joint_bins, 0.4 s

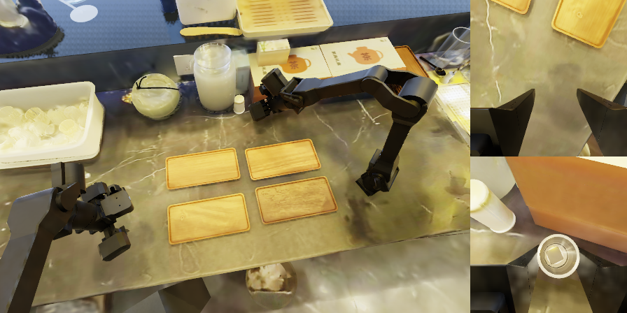R joints 22 109 63 -11 14 21, 427 -272 33, 57 -4 -82, -5 -100 1, 36. L joints -12 90 68 -66 8 76, 263 320 106, 0 -14 -99, -100 -3 0, 56. Camera 23 105 732, 37 -21 -91, -51 -86 0

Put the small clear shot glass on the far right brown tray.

128 121 134 114 128 128 91 128 128 128 128 128 128 166
